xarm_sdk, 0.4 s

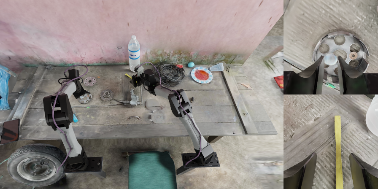R 592 47 35, 65 71 -27, 74 -68 -3, 54. L 450 421 44, 40 27 -88, 56 -83 1, 22. Camera -160 27 977, 54 -3 -84, -4 -100 1
right.set_servo_cartesian([592.5, 46.5, 35.2, -172.8, -74.1, 40.4])
right.set_gripper_position(532)
left.set_servo_cartesian([449.5, 421.2, 43.6, 179.5, -28.7, 34.5])
left.set_gripper_position(219)

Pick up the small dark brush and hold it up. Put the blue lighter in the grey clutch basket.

right.set_servo_cartesian([558.3, -38.1, 125.3, -169.6, -79.0, 24.6])
right.set_gripper_position(535)
left.set_servo_cartesian([442.1, 419.5, 41.2, 180.3, -27.1, 34.2])
left.set_gripper_position(366)
